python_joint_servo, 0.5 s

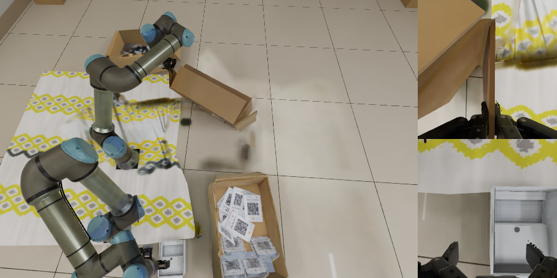R joints 32 -116 139 -113 -90 31, 255 -372 129, 0 0 -100, 100 2 0, 88. L joints 135 -60 55 -278 92 139, 309 700 287, 17 13 -98, -98 7 -16, 9. Camera 513 -247 1218, 2 43 -90, 100 -5 0
right.servo_j([0.554, -2.025, 2.428, -1.979, -1.578, 0.541])
right.gripper.move(0.088)
left.servo_j([2.360, -1.049, 0.967, -4.860, 1.603, 2.427])
left.gripper.move(0.009)

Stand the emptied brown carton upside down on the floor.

left.servo_j([2.330, -1.221, 1.210, -5.037, 1.569, 2.405])
left.gripper.move(0.000)
